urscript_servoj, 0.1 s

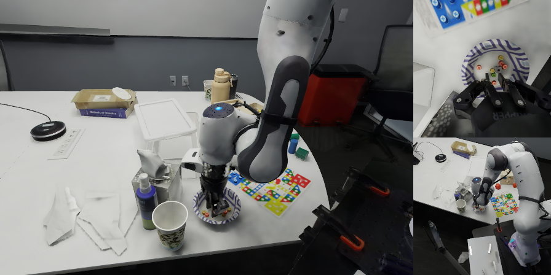R joints 10 52 5 -122 -36 172 -25, 465 172 18, -1 -1 -100, -95 30 0, 31. Camera 167 515 590, 58 -59 -56, -70 -72 4
servoj([0.1659, 0.9003, 0.0875, -2.1338, -0.6247, 3.0024, -0.4423])
rq_move(166)

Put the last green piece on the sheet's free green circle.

servoj([0.1614, 0.9019, 0.0895, -2.1393, -0.6260, 3.0212, -0.4437])
rq_move(165)
